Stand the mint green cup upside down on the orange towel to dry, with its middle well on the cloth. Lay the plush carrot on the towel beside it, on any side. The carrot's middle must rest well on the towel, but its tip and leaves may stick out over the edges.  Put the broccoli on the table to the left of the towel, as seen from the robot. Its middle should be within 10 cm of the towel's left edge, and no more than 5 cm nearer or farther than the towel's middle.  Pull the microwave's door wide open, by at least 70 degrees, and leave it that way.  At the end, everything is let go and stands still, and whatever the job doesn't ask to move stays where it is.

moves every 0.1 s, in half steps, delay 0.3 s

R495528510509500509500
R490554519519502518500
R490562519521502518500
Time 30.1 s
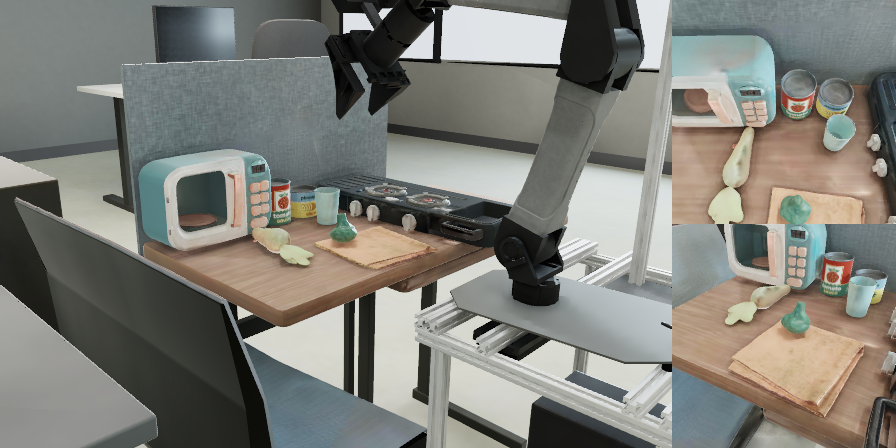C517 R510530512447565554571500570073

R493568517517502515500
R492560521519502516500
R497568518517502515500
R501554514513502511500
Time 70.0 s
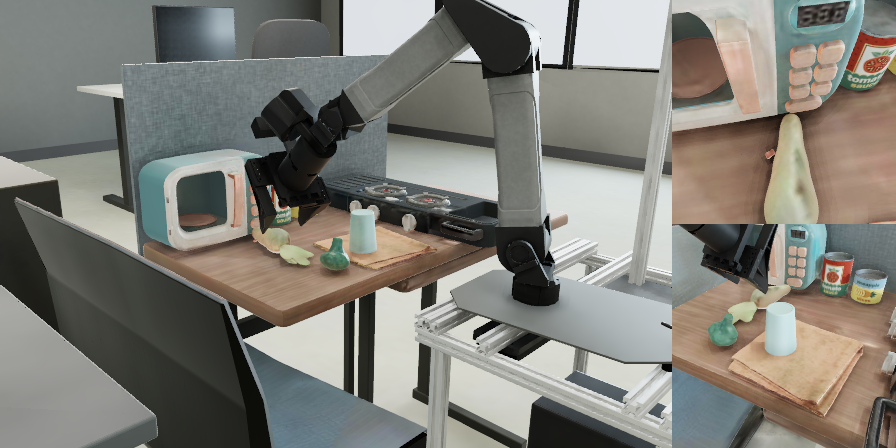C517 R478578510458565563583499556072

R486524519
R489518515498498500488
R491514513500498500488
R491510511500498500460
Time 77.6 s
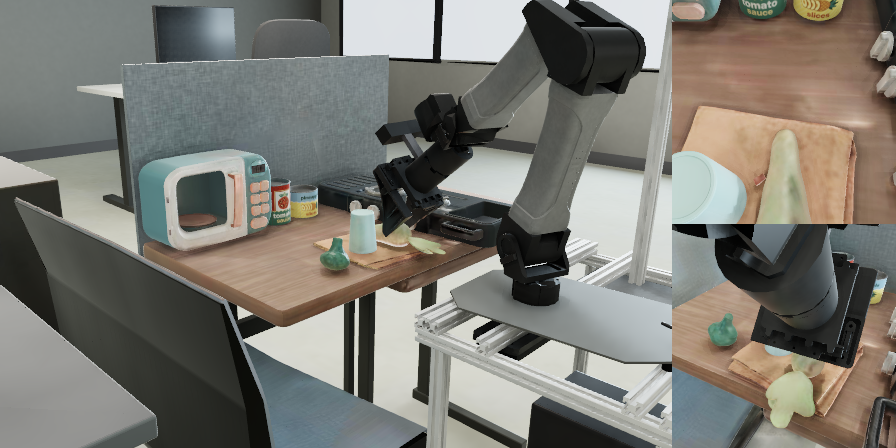C517 R528582518445567550567501574058

hold
hold
hold
R511456487
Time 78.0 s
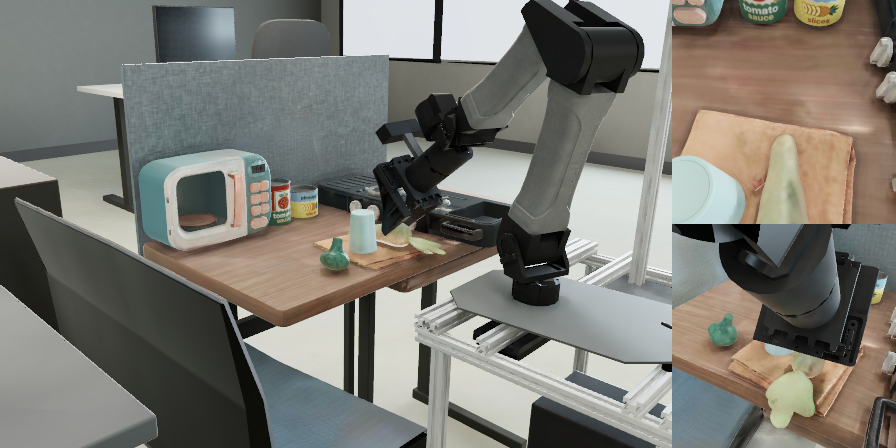C517 R528582519444566550567501574058

R520410474500500502500
R490376471502498502500
R452358476506496504500
R426396478
R424444474492502497500
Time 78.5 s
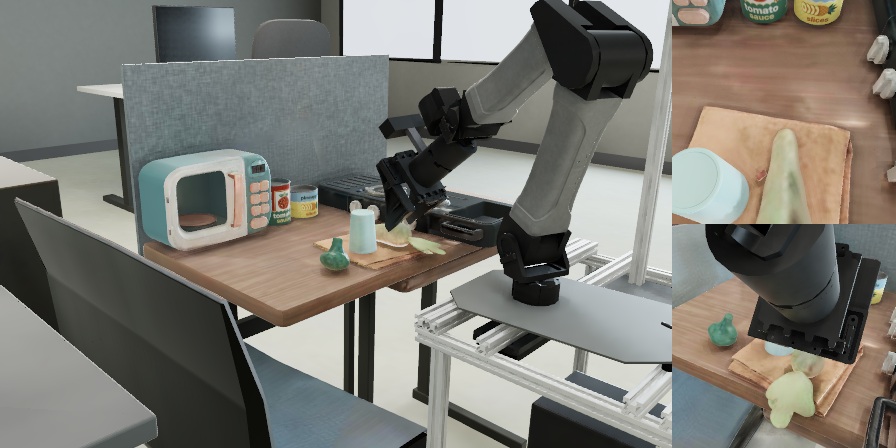C517 R530576517444566550567501574058

R435472481488508495500
R461488489488512495500
R456476499494512498495
R446462504498512500495
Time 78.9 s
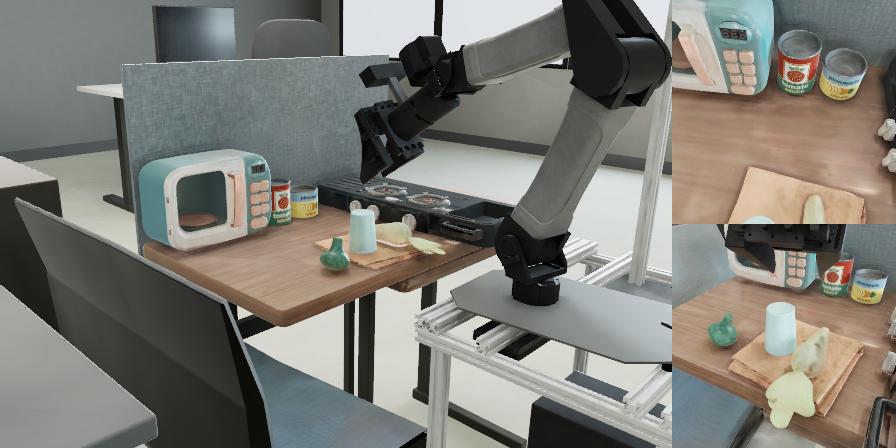C517 R516558516438560550562499579058

R425454504502508502500
R440458503502508504500
R440468503502508504500
R433474505502510502500
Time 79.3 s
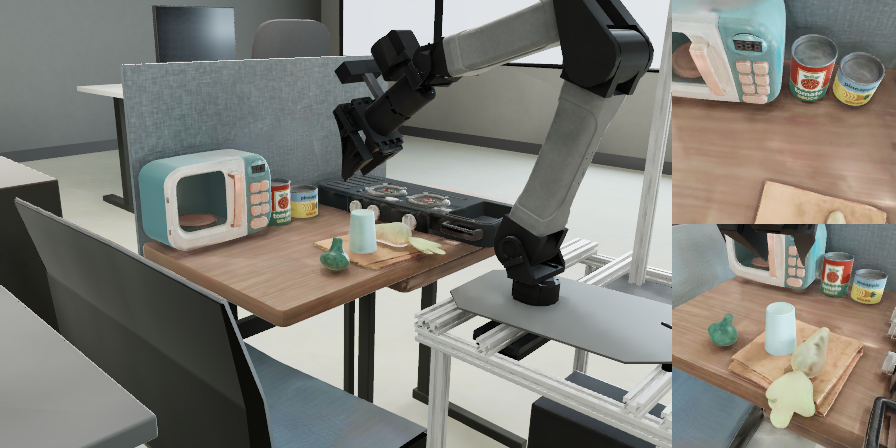C517 R507556515439562550563500578051

R415474505502508502500
R429474504502506504500
R431468511505508508500
R429464514509508513500
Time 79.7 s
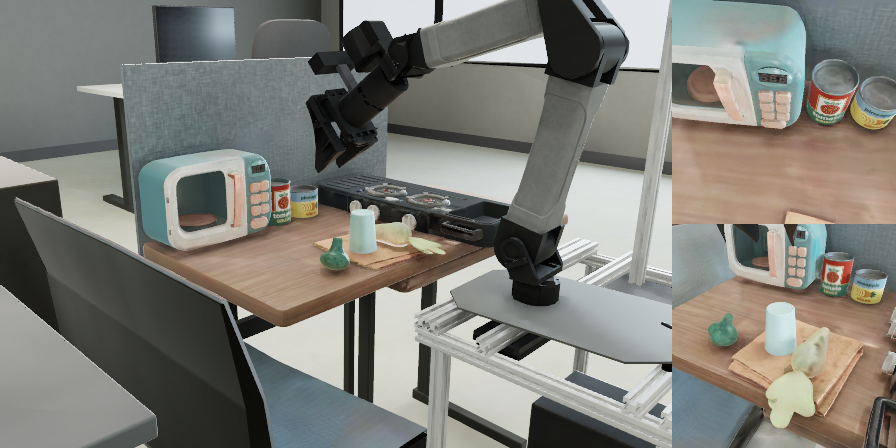C517 R496553515439562549563500578053

R412460517511508515500
R423462512509506515500
R435480513507506511495
R449496512504506506495
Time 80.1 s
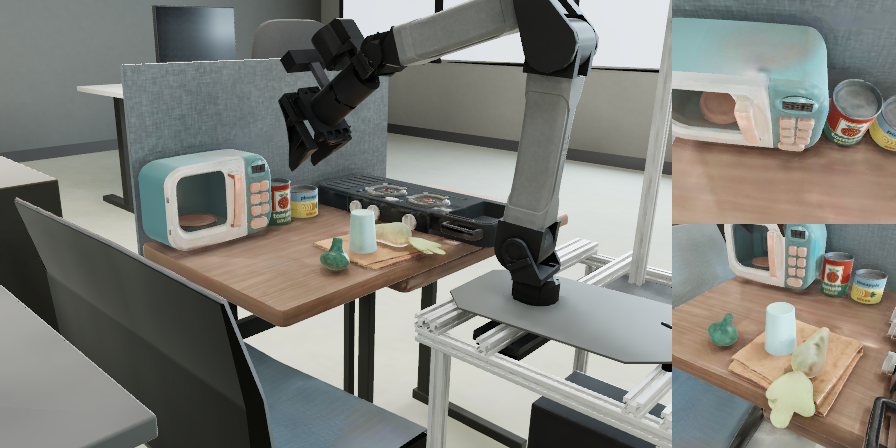C517 R486552516439561550563500578053

R453506510502506502500
R457508505
R462502503
R466492503504504504500
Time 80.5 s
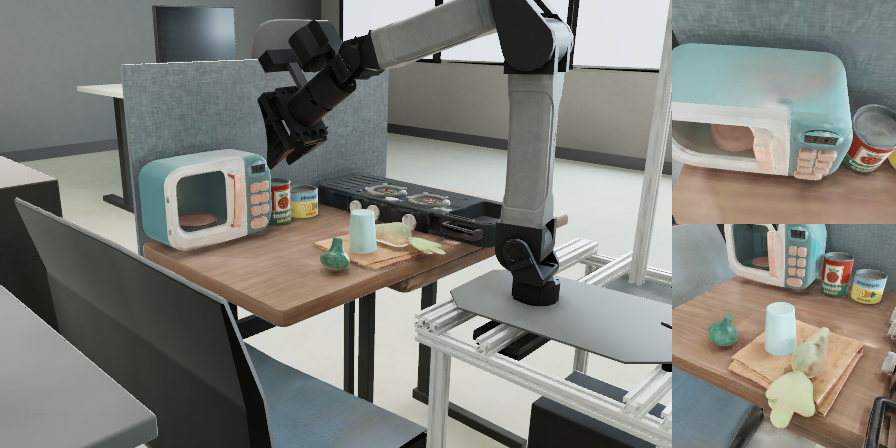C517 R476553517437559551563500577046

R467488505504504506500
R474482504504504506500
R478486502502504504500
R478490502
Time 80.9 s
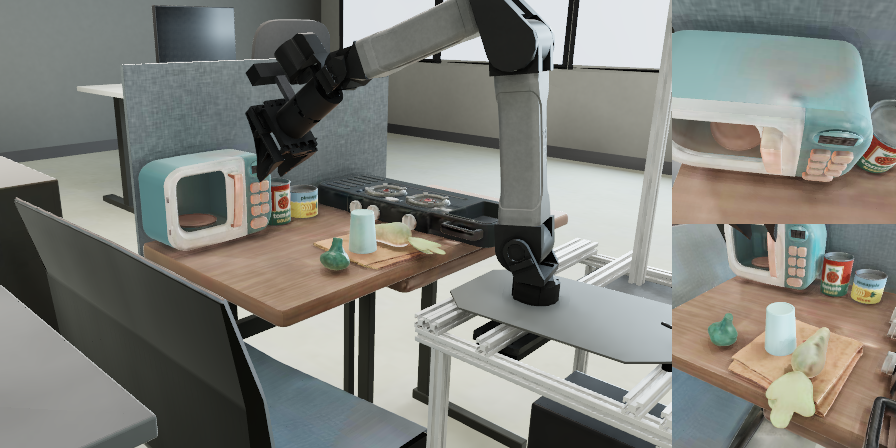C517 R473557517439561551563499577047

R476494502
R478498500
R480492498
R484486499
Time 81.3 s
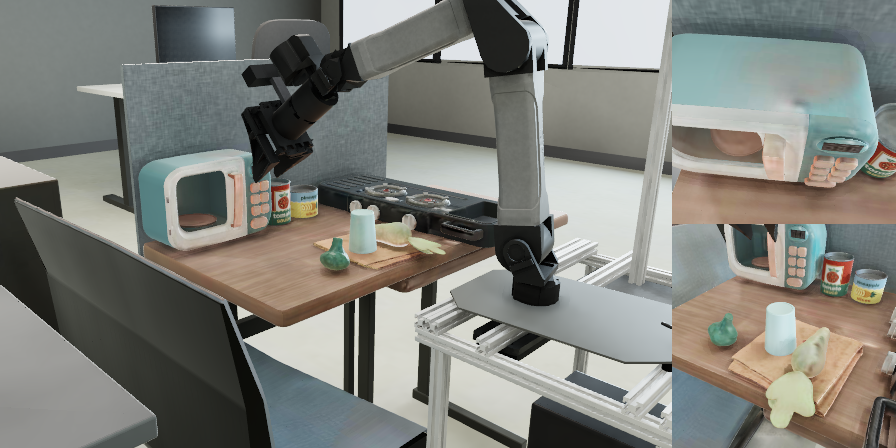C517 R471558518439561551564499577047

R486484499
R486484499
R486484499
R488484499
